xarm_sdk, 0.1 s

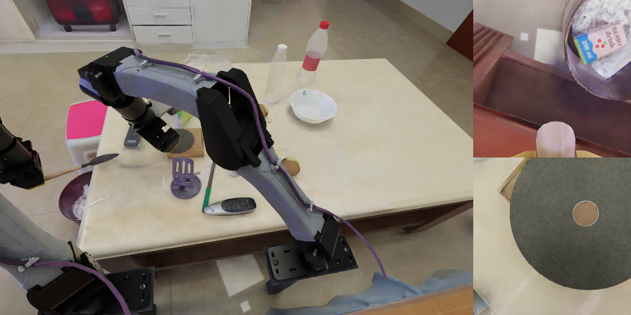R 360 108 97, 33 -18 -93, -74 -65 -14, 93. L 284 410 40, -1 1 -100, 92 38 -1, 12. Camera -101 6 565, 59 -17 -79, -18 -98 7
right.set_servo_cartesian([360.2, 108.1, 97.3, -171.6, -20.7, -51.7])
right.set_gripper_position(850)
left.set_servo_cartesian([283.7, 410.0, 39.8, -179.6, -0.9, 112.5])
left.set_gripper_position(112)

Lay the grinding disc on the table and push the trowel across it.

right.set_servo_cartesian([351.7, 99.6, 84.6, -176.0, -23.6, -50.7])
left.set_servo_cartesian([285.6, 418.8, 48.0, -179.5, -1.5, 112.9])
left.set_gripper_position(0)
